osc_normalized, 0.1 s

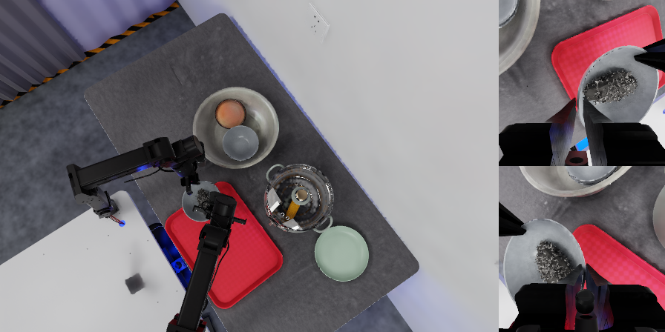R 365 44 181, 19 42 -89, 62 -75 -22, 4. L 347 160 185, 8 -41 -91, -37 -86 35, 9. Camera 394 -107 1300, 11 18 -98, 82 -57 -1

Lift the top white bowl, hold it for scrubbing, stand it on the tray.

[0.000, 0.003, 0.001, 0.005, 0.001, 0.002, 1.00, 0.002, -0.001, 0.000, 0.005, -0.001, 0.000, 0.51]
